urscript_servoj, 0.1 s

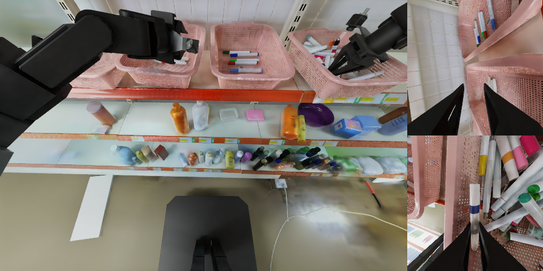R joints -92 65 96 -88 -107 -10 69, 591 -369 85, 19 28 -94, 18 -95 -25, 13. L joints 65 -39 -60 104 2 -36 -36, 655 89 144, 79 -47 -40, -37 15 -92, 37. Torso joints 40. Base. Camera 218 26 338, 50 0 -87, 1 -100 0
servoj([-1.6135, 1.1379, 1.6835, -1.5313, -1.8629, -0.1809, 1.2096]) # right
rq_move(221) # right
servoj([1.1423, -0.6827, -1.0391, 1.8198, 0.0286, -0.6307, -0.6215]) # left
rq_move(161) # left
set_torso([0.040])
set_base([0.000, 0.000, 0.0000])

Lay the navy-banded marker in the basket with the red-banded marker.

servoj([-1.6311, 1.1505, 1.6802, -1.5565, -1.8490, -0.1953, 1.2150]) # right
rq_move(255) # right
servoj([1.1418, -0.6805, -1.0391, 1.8283, 0.0175, -0.6281, -0.6201]) # left
rq_move(157) # left
set_base([0.000, 0.000, -0.0007])
